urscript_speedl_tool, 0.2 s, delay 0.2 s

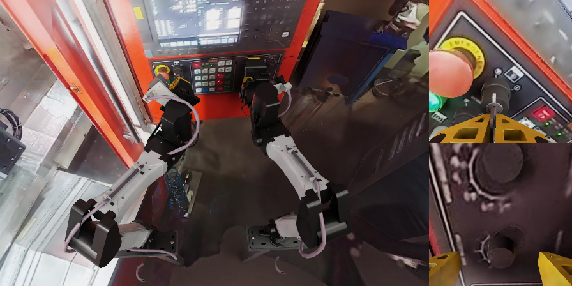R 112 606 572, -11 0 99, -5 100 -1, 61. L -103 601 518, -11 2 99, 72 -68 9, 2. Camera 2000, 0 89 46, 100 -1 0

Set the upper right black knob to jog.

speedl(in_tool([0.042, 0.014, -0.016, 0.03, 0.03, -1.68]), a=5) # right
rq_move(87) # right
speedl(in_tool([0.000, 0.000, 0.000, 0.00, 0.00, 0.00]), a=5) # left
rq_move(255) # left
